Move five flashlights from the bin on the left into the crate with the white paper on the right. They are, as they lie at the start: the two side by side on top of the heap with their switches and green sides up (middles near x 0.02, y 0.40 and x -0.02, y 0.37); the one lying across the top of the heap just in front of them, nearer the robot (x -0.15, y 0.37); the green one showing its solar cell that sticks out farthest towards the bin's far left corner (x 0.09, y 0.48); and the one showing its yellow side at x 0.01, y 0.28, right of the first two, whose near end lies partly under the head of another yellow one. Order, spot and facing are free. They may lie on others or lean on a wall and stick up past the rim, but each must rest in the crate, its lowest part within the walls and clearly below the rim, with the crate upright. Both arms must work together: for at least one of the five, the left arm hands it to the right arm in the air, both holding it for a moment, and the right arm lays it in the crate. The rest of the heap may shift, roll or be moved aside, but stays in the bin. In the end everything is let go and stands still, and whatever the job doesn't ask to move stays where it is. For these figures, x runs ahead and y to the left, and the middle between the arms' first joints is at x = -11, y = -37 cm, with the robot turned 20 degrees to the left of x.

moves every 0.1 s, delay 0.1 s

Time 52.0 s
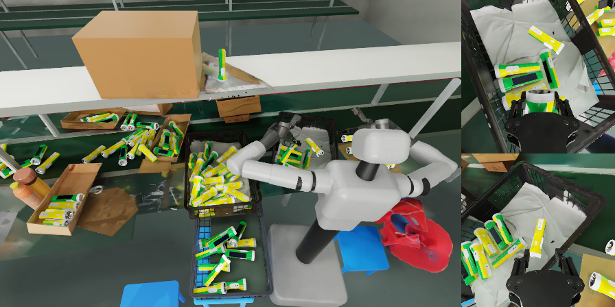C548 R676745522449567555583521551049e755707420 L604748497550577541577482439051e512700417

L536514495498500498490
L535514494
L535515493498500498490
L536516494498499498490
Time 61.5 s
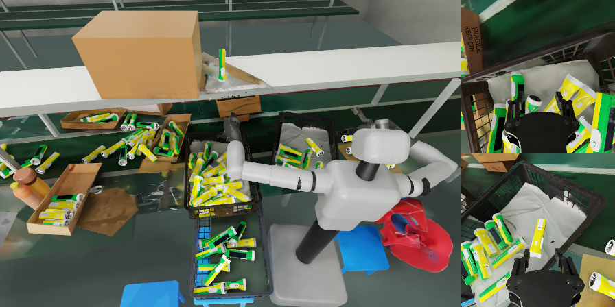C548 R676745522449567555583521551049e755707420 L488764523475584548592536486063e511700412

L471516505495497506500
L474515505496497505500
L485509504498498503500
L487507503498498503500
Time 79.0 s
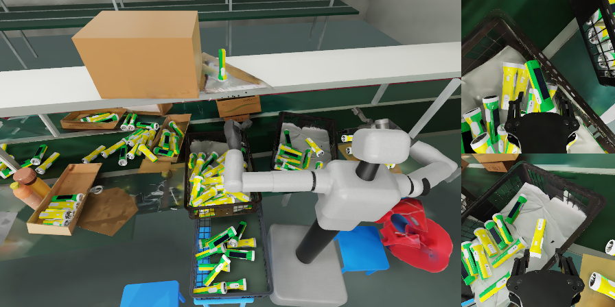C548 R676745522449567555583521551050e755707420 L518757496520591538581507442061e508696391

L473515483493504506500
L476513486494503505500
L485508491496502503500
L488507493496502502500
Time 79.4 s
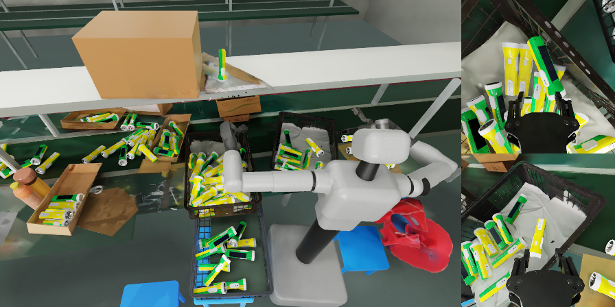C548 R676745522449567555583521551050e755707420 L508763489514595528577508437061e508696391

L489507493496502503500
L489507494496502503500
L492505495496502502500
L493504497497501501500
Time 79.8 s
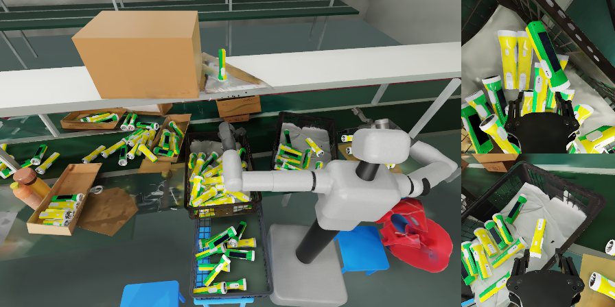C548 R676745522449567555583521551050e755707420 L504766486511597522575506434061e508696392

L495503498
L495502498499501501500
L495503497498501501500
L495503498498501501500
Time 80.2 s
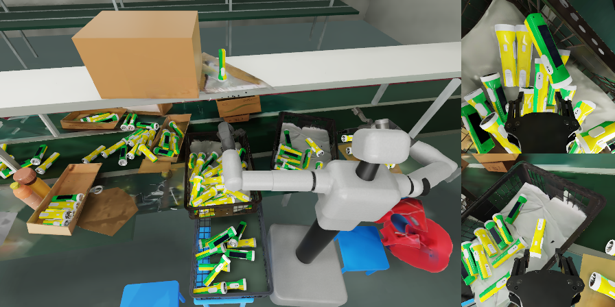C548 R676745522449567555583521551050e755707420 L502767485510598519573505432061e508696393

L495503498
L497502499499500501500
L498501499
hold
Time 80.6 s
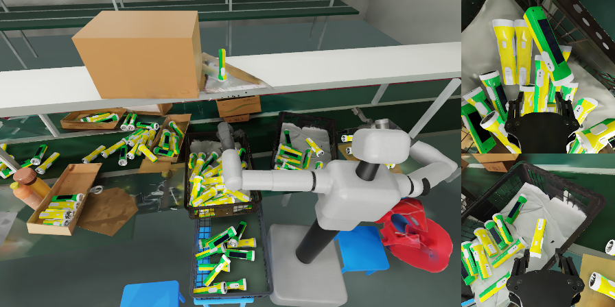C548 R676745522449567555583521551050e755707420 L500768484509598517573505431061e508696394

hold
hold
L499507499496501498494
L498515497492502496494
L498525496489502495495
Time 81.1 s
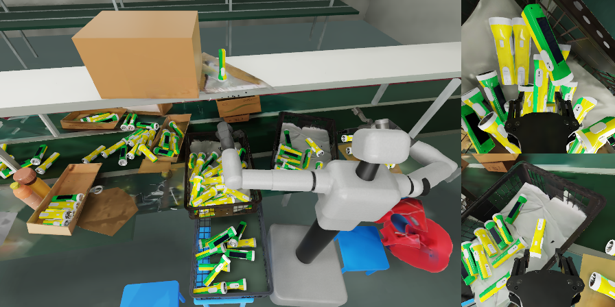C548 R676745522449567555583521551050e755707420 L500770483511599513572501431058e508696397

L497528495488502494500
L498519497491502496500
L497513500495501498500e504491520
L496513501
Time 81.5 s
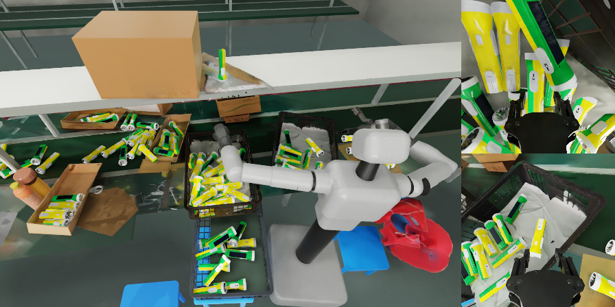C548 R676745522449567555583521551050e755707420 L501780481518598499570487429055e509696406

L497514500498500500500
L500510499
L500509499
L500508499
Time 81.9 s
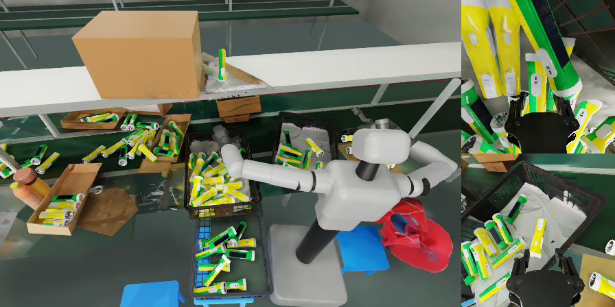C548 R676745522449567555583521551050e755707420 L500784481519598497569485430055e510695410

L500508499
L500507500
L500506500
L500506500
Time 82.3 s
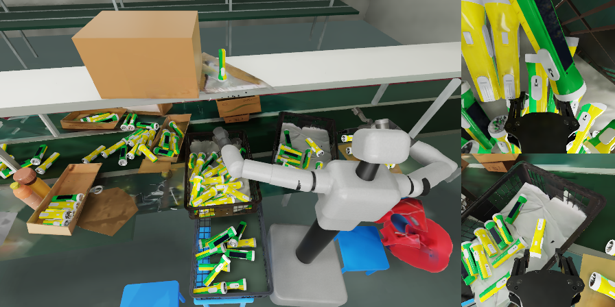C548 R676745522449567555583521551050e755707420 L500787481519598497569485430055e510696411

L500506499
L500504499
L500503500e501495503
L500503500e501495503
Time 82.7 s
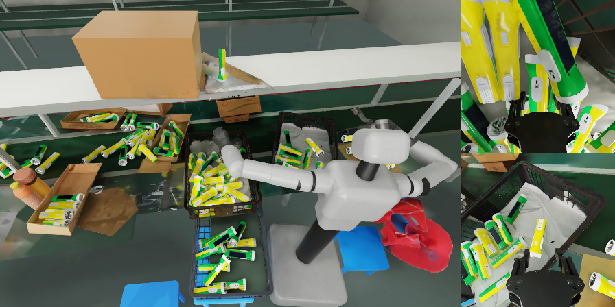C548 R676745522449567555583521551050e755707420 L501788481519598497570484430055e510696411

L500503499
L500503499
L501503499
L501503499
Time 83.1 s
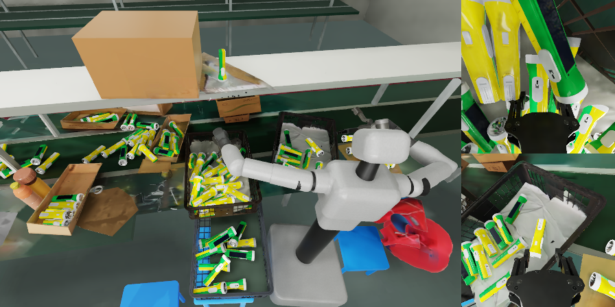C548 R676745522449567555583521551050e755707420 L500788481519598497570484430055e510695412

L501503499
L501503499
L500502499500501500460
L500501499500501500460
L500501498500501501460
L500501498499500500466
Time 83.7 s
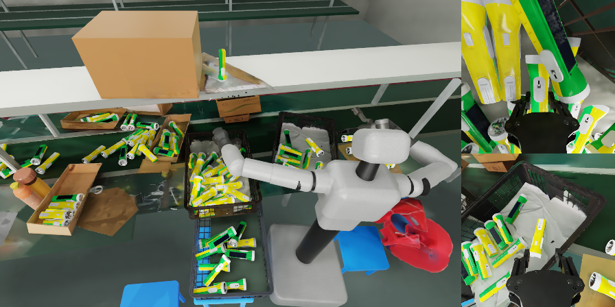C548 R676745522449567555583521551050e755707420 L500788482519598498569485429034e510695412

L500501498499500500466
L500501498500500500467
hold
hold
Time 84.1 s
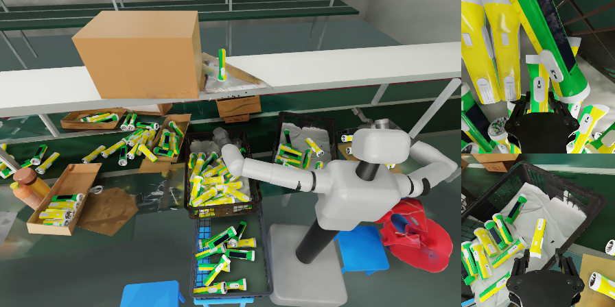C548 R676745522449567555583521551050e755707420 L500788481518598497569485429034e510695412

hold
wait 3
L497497497500497503490
L495492496501494506490
L490484498504492507490
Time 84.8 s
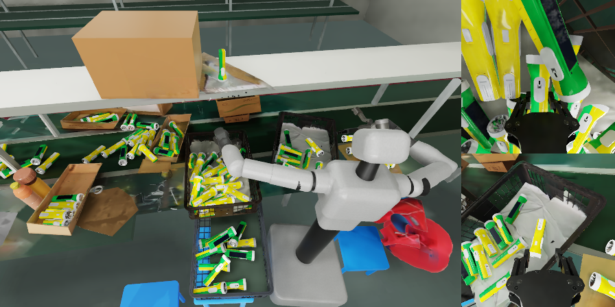C548 R676745522449567555583521551050e755707420 L499787480515599497572487432034e510695410

L486478501506492507490
L483475501507493506490
L483474501507494506490
L487474504509491503490
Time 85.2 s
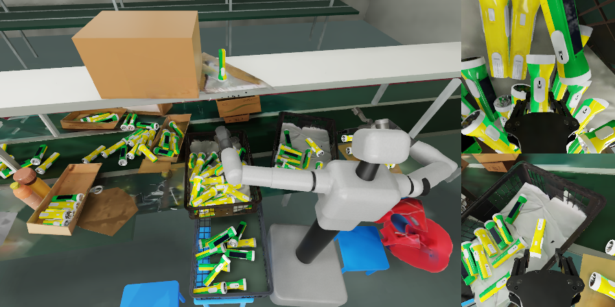C548 R676745522449567555583521551050e755707420 L493780479504600504579499439034e508696400

L494474506512489500490
L497477505513489498490
L502480505513489496490
L503482505512489495490
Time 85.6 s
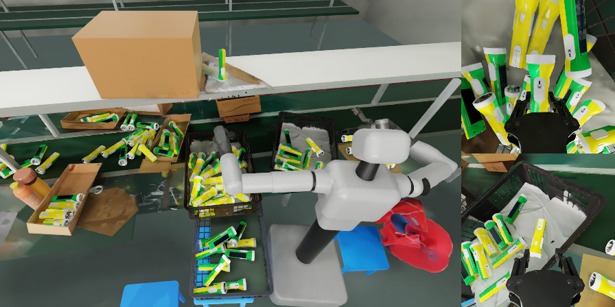C548 R676745522449567555583521551050e755707420 L490771480502598520588507452034e508700391

L504482505512489495490
L502488504508494497490
L501495502503499499490
L500498502
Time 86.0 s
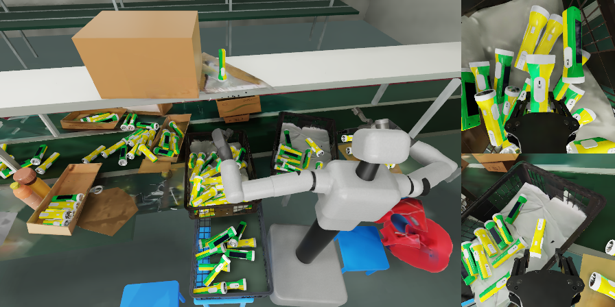C548 R676745522449567555583521551050e755707420 L492766482505595531593507464034e508705384

L500498502
L500498501
L500498501
L500498501
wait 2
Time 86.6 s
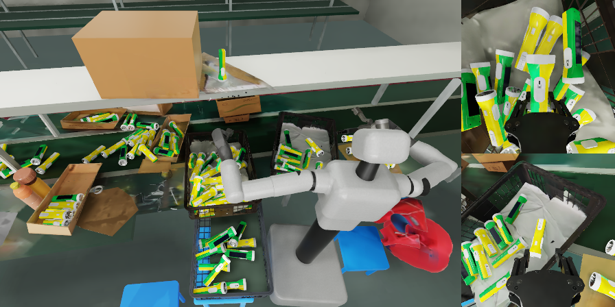C548 R676745522449567555583521551050e755707420 L492766482505595532593508463034e508705384

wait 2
L510493503501503500490
L521486507502506501490
L534478511503510502490
L541474513503512503490
L539476514503511502490
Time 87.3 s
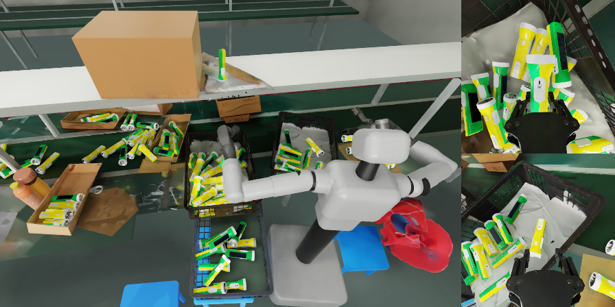C548 R676745522449567555583521551050e755707420 L501759485506594534588511455034e508704384

L534480513503509501490
L530483511502508501490e498489507
L531484512502508500490e498488509
L531488512502508500490
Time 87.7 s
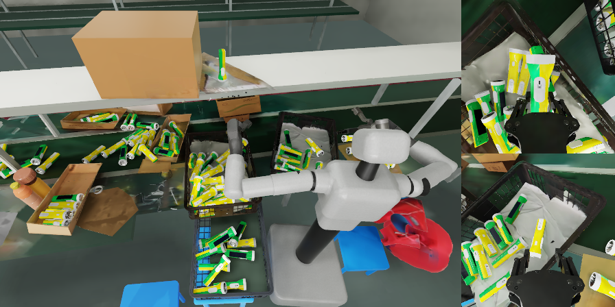C548 R676745522449567555583521551050e755707420 L515750490510592537582514444034e508702387

L531489511502508500490
L532489512502508499490
L533489514503507498490
L532490514503506497490
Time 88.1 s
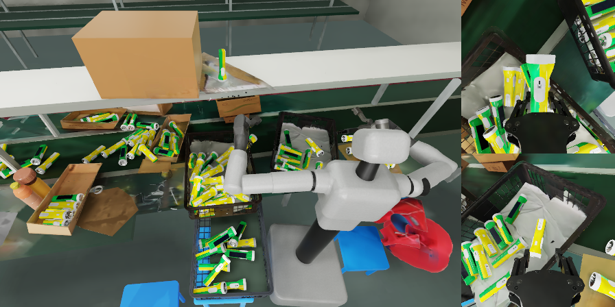C548 R676745522449567555583521551050e755707420 L528746494516591539575514436034e508699391

L532492513503505497490
L532493514504504497490
L533494514504504497490
L532496514503503497490
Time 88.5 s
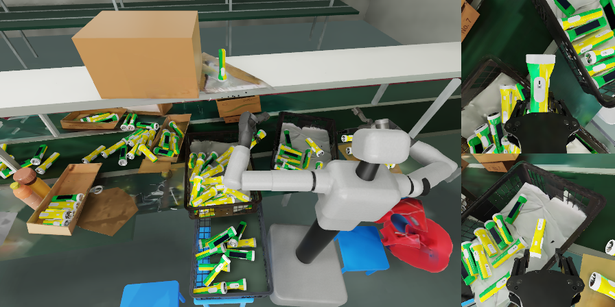C548 R676745522449567555583521551050e755707420 L541742500523587543572514432034e508697396

L533497514504502496490
L532498513504501496490
L532500513503500497490
L534501514503499497490
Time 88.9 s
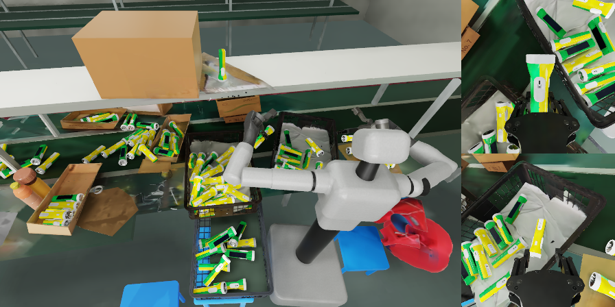C548 R676745522449567555583521551050e755707420 L555739506529582548572514432034e508695400

L533501513502499497490
L533502512501498497490
L534502514502497497490
L533503513502497497490
